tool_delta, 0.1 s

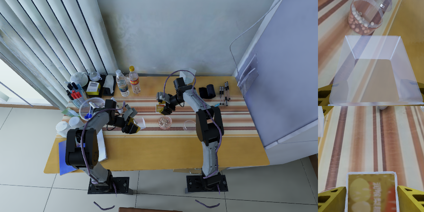R 3 870 494, -75 66 -4, -1 5 100, 55. L -133 871 374, 82 57 3, 38 -51 -77, 55. Camera 971, -1 87 50, 100 1 0

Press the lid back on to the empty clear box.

R522481514502501493490 L495491495507503521490
